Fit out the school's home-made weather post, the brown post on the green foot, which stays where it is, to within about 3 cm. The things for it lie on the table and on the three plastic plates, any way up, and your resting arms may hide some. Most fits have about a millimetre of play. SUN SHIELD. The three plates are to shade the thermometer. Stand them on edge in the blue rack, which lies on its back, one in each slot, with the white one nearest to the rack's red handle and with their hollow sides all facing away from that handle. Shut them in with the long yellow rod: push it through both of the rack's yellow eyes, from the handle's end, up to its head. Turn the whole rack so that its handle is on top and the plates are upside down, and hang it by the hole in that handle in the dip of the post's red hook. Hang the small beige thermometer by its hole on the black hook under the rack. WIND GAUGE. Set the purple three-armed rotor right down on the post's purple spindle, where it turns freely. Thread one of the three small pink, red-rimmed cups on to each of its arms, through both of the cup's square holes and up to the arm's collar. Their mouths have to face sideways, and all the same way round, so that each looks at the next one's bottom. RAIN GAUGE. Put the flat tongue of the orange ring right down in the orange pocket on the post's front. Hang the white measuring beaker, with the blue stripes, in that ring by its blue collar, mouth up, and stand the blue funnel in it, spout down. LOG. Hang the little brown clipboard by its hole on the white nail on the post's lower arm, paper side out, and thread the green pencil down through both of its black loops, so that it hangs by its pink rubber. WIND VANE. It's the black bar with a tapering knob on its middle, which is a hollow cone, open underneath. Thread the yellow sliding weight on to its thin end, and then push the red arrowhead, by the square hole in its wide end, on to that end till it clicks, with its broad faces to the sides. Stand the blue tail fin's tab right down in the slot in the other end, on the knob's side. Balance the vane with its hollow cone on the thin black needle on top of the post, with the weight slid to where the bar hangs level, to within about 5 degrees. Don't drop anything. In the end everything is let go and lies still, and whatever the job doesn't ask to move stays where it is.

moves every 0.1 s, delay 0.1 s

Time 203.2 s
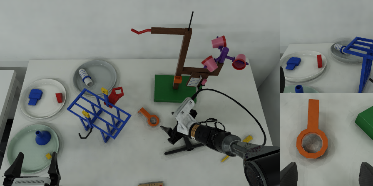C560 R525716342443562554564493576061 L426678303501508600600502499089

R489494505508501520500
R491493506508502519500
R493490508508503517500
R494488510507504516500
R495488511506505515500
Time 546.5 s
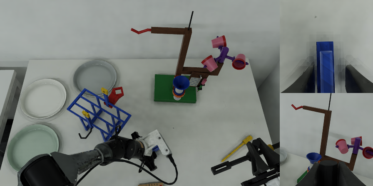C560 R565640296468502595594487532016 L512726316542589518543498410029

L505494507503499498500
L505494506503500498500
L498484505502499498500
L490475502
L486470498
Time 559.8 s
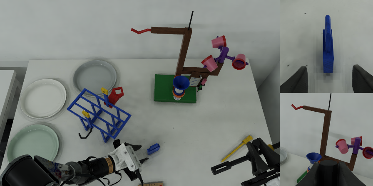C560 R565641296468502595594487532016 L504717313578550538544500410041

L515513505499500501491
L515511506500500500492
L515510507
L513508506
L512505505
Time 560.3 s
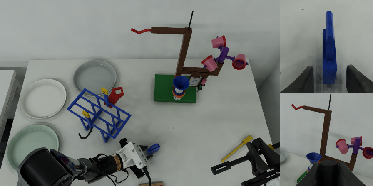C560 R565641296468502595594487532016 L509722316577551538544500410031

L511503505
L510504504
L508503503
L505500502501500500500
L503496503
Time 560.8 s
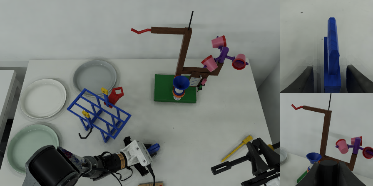C560 R565641296468502595594487532016 L512724317577551538544500410031

L503496502
L503496501
L503496501
L503496501
L503495500
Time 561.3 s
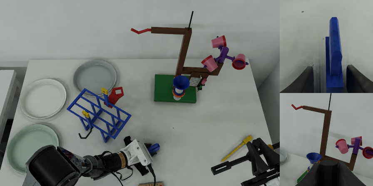C560 R565641296468502595594487532016 L512724318577552538544501410031

L503496500
L503496500
L502497500
L501498500
hold
hold
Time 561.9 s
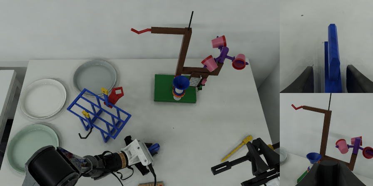C560 R565641296468502595594487532016 L513723318577551538544501410031

hold
L500500500501500499475
L501499500501500499475
L501499500501500499488
L500501499500500499495
L500501499500500499495
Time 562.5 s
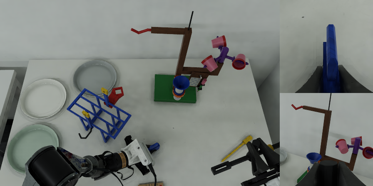C560 R565641296468502595594487532016 L513722318577550539544501410012

L500501499500500500495
L499503499
L498503499
L498503499
L499502499
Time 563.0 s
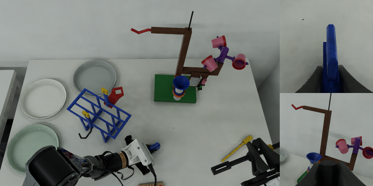C560 R565641296468502595594487532016 L513722318578549539544501410012

hold
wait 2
R497504507495502498490 L498488501
R493508513490504497490 L497476502
R490508518487505498490 L499471500502502501490
R488506519487505499490 L502474497504504503490
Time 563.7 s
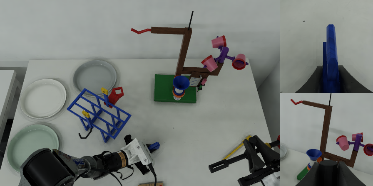C560 R564642299469509595594487532016 L513719318577550539544502410012

R486503521487505500490 L504481497509508506490
R484501522488505499490 L505485499514511509490
R483500524488505500490 L507486499517513510490
R483500525488506502490 L507487499519514511490
R485502526487508504490 L506486500519514511490
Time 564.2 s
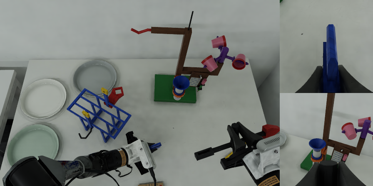C560 R556643308475527593595491529016 L513713317577552537532518407012

R486503526486509505490 L505486500519513511490
R487503526487510505490 L505485501519513511490
R487502526488509505490 L505484502519513511490
R488500525490509506490 L504483503520513510490
R488498524491508507490 L504483503520512510490
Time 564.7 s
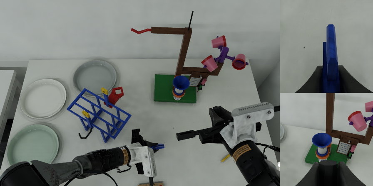C560 R547646320482543588598500520016 L515709316576555535510544411012

R489497522492508507490 L504481504521512509490
R491496521493508507490 L504479505521512509490
R492496519494508507490 L502473512522510507490
R494493518495507508490 L499469518522508505490
R496492513497506507490 L497462523519505499490
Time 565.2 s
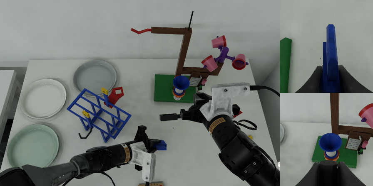C560 R539649332487554583599509510016 L517702317577553536489567426012

R498490509499505506490 L496458526516503494490
R500489506500504506490 L498454527514502490490
R504488501501503505490 L500464519510501492490
R504487500501503505490 L498465521509500492490
R502486500501503505490 L494463526510500491490
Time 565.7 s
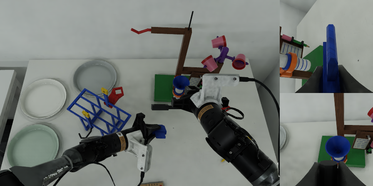C560 R535650338488558581599514505016 L516690325582541541490580441012

R500485501501503505490 L492460531511499490490
R501481501502502506490 L491458533514501492490
R503478499503502506490 L491459533517502494490
R505477497504502505490 L493470526514502496490
R508479495504502504490 L493472524515502498490
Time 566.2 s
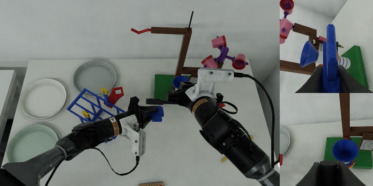C560 R532650341487558580598518504016 L514676336586525544496590456012

R509482493504502503490 L492471524518502500490
R510483493504501502490 L491467525521502501490
R510484492503501502490 L491467524523502501490
R510483492504501502490 L491469522523502502490
R509485493503501502490 L492470521523501503490
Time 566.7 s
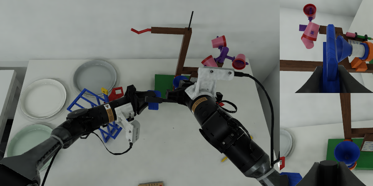C560 R531648341486558581598520503016 L512666344589514542492598483012

R507488495 L492471521522501503490
R505494498 L492472520522500503490
R502498499 L492472519522499503490
L492472518522499503490
L493470518522498503490
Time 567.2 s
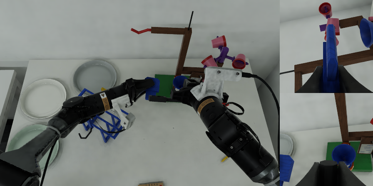C560 R534645340486555582598521502016 L511657349592507540486598517012

L494469517522497503490
L498467514523496503490
L501465510523495503490
L501460508523494502490
L499454506523493500490
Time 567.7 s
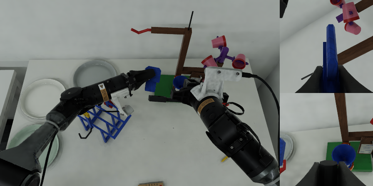C560 R534645340486555582598521502016 L511648351592500538480585549012

L501452500519494497490
L502454495514495494490
L502459494509495493490
L499469500505495493490
L498477500500495493490
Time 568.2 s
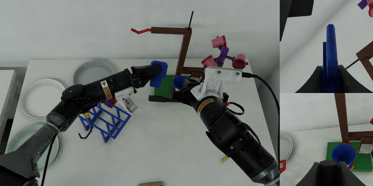C560 R534645340486555582598521502016 L515637347593492536480570568012

L497483499496495492490
L498486496494495492490
L497488498494495492490
L496492501495495494490
L495494503496495495490
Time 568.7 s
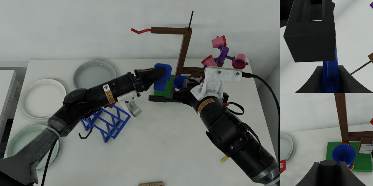C560 R534645340486555582598521502016 L517635343593488535484571568012

L495495503497496495490
L495495502497496495490
L495493502497496495490
L495491502497496495490
L494489504497496495490
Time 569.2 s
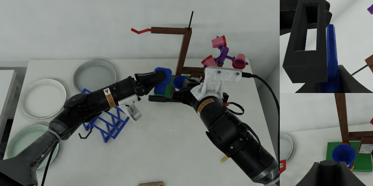C560 R534645340486555582598521502016 L517637342593488535484572567012

L494488505497496495490
L494488505498497495490
L494488505497497495490
L495490505498497496490
L496494504498497497490
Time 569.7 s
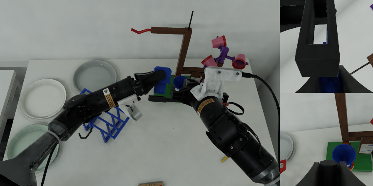C560 R533645340486555582598521502016 L516635342592486536485573567012

L498497504
L499500503
hold
hold
hold
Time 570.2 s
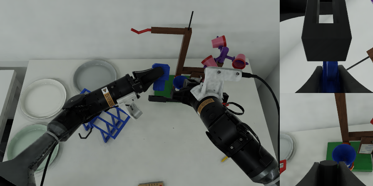C560 R533645340486555582598521502016 L515634343591484539485574565012

L498498500502501502490
L496496501503500504490
L497498498502501503490
L499499496
L501502495
L501505494
L501507493500501501490
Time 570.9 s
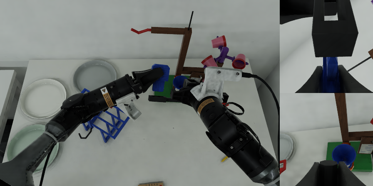C560 R533645340486555582598521502016 L515634342591486538484573566012

L502504495
L501501496
L501500498
L501500498
L501500498
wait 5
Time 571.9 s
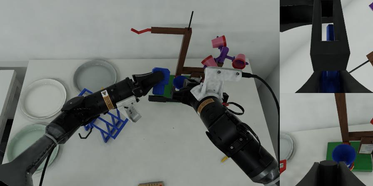C560 R533645340486555582598521502016 L515635341592487538483573566012

hold
L500501498
L499502497
L499503496
L499503496
L499503496
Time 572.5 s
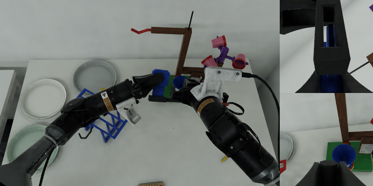C560 R533645340486555582598521502016 L515636339592487537484573566012

L500503495
L500505494
L499506494
L499505495
L499505495
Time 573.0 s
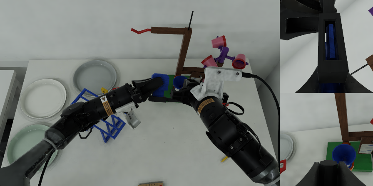C560 R533645340486555582598521502016 L515638337592487537484573566012

L500506494
L500506494
L500506494
L499506494
L499506494
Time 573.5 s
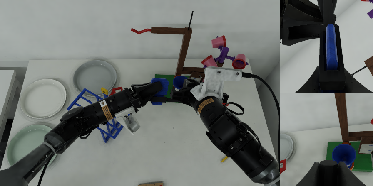C560 R533645340486555582598521502016 L514639335592487538484573566012

L500504496
L501504497
R502500501 L502504497
R502500501 L502504497
R502500501 L502504497
L502504498
L502504498
L502503498
L502503498
L502503498
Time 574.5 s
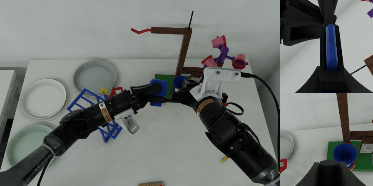C560 R533645339485556582598521503016 L514640334591486538484573566012

L502503498
L500500500500500500490
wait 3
L500503499499499500490
L499506499499498500490
L499508499498497500490
R501497501 L499505498499498499490
R501496501 L499502498
R501495501 L499501498
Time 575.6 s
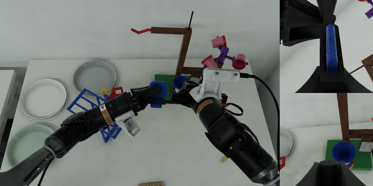C560 R533646339486557581598519504016 L514641334591485540483574566012

R501495501 L499501498
R501495502 L499501498
R501495502 L499501498
R501495502 L499501498
R501495502 L499501498
R501495502 L500501498
R501495502 L500501498
R501495502 L499503500498500500490
R501495502 L499505503496501501490
R501495502 L500506502494501501490
R501495501 L500507502493502500490
R501495502 L500506500495501500490
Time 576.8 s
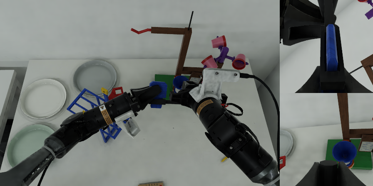C560 R533646339485557581598520504016 L514641334591486540484575564012

R501495502 L500505498496501500490
R501495502 L500505498
R501495502 L500505498
R501495502 L500505498
R501495502 L500505498
R501495502 L500505498
R501495502 L500505498
R501495502 L500505498
R501495502 L500505498
R501495502 L502505495501501501490
R501495502 L503505493504501501490
R501495502 L504505492504502501490
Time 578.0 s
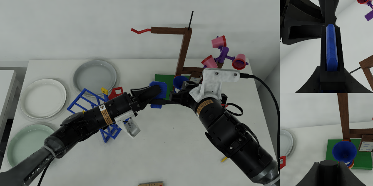C560 R533646339485557581598520504016 L514641334591486540485577562012

R501495502 L503504494504501502490
R501495502 L502503497502501502490
R502495502 L502504497502501502490
R501495502 L502504497
R501495502 L502504497
R501495502 L502504497
R501495502 L502504497
R501495502 L502504497
R501495502 L503504496
R501495502 L502504497
R501495502 L500499504501500503490
R501495502 L497495511502498503490
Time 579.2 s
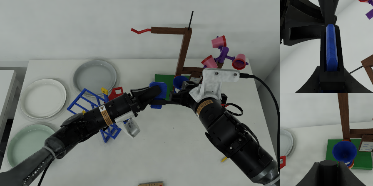C560 R533646339485557581598520504016 L513641334590485540484575564012

R501495502 L497492514501498503490
R501496501 L497490515501498502490
R500497500 L497490516
L498489516500498500490
R498501499 L498490515500498499490
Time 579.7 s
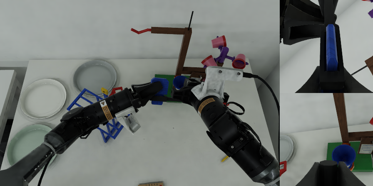C560 R534644340486555582597522501016 L515639335592486538484573566012

R497503498500498498490 L499490515499498499490
R496504497499498498490 L498492514
R496504497 L496493512499497499490
R496504497 L495494511499497499490
R496504498 L495494511499497499490
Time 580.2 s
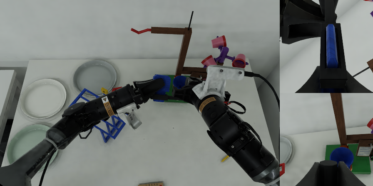C560 R535644341487554583598521501016 L516638337592486536485574566012

R497503498 L495493511500496499490
R498503498 L495493510500496499490
R498503499 L496495509500497499490
R499503499 L496497507
L497499505
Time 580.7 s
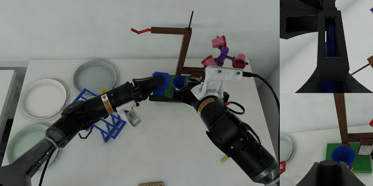C560 R534644340486555582598521502016 L515636338592486537485573566012

L498500504
L499500502
hold
hold
hold
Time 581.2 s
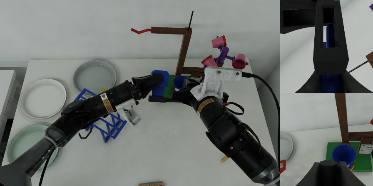C560 R533645340486555582598521502016 L515636339591485538484574566012

hold
L501497500498499500490
L502493500496499499490
L502495501496499499490
L501497500
L501497497
L502497496
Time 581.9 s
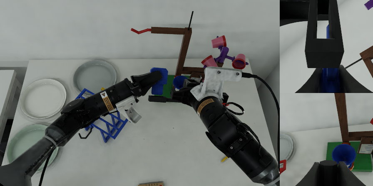C560 R533645340486555582598521502016 L514636342590487542482577562012

L502496496
L502496496
L502497496
L502497496
L502497497
L502497497
L501497497
L501498497
L501499498
L501499498
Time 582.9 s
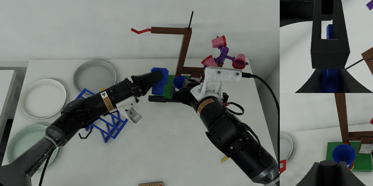C560 R533645340486555582598521502016 L515636341590487541483577562012

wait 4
L499500497
L498500494
L498501492501500500490
L498503493
L499505494
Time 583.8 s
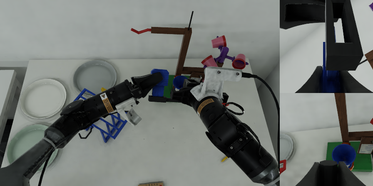C560 R533645340486555582598521502016 L514635339590486540484576563012

L499507495
L499507494
L500509492
R502499501 L500511490
R502499502 L501511490
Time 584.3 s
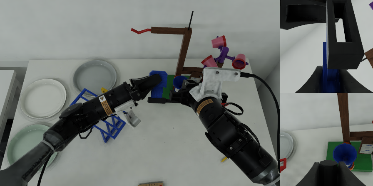C560 R533645339485556582598520504016 L513635338590485542484576563012

R503498502 L500500500500500500490
R504498503 L500500500
R504498502
R502498501 L501504499
R501498501 L501504499
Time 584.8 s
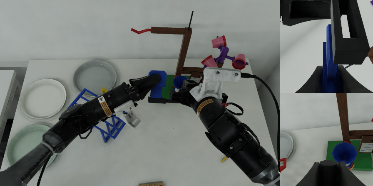C560 R533645339486556582598521503016 L513635338589484542484576563012

R501498501 L501504499
R501498501 L500504502501501502490
R501498501 L499503504502502502490
L499503506503502503490
L502501505504503503490
R495500498 L503500506504502504490
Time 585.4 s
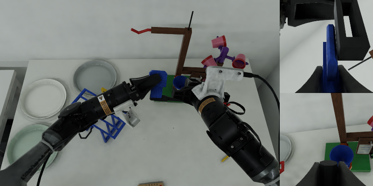C560 R535645340488555582598521501016 L513634338591484539485574565012

R494502497500497499490 L501500507503500503490
R494502497500497499490 L499502507
R495503498 L498503507
R496503498 L498503507
R497502498 L498503507
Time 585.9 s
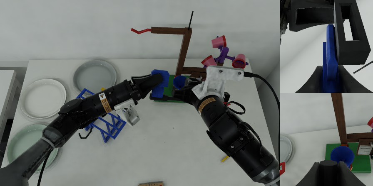C560 R534644340487555583598521501016 L514633337592484536485571568012

R498502499 L498503507
L498502507
L498501506
L498501504
L499500502
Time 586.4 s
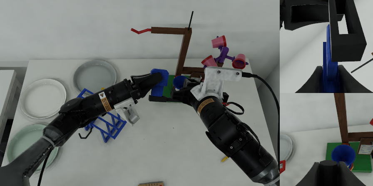C560 R534645340486555582598521502016 L514634339592485537484571568012

hold
hold
hold
hold
L503499499499501499490
L506498499
